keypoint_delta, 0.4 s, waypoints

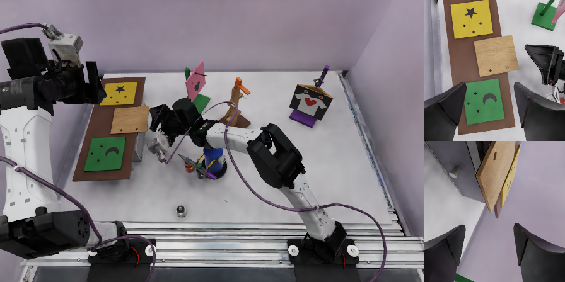R -218 708 566, -87 36 33, -37 -93 3, 64. L -342 489 483, 8 58 81, 100 -1 -9, 64. Camera 827, -2 84 54, 100 3 0

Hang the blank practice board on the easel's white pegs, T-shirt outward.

R491503498502505495498497497 L500500500495501501504500500
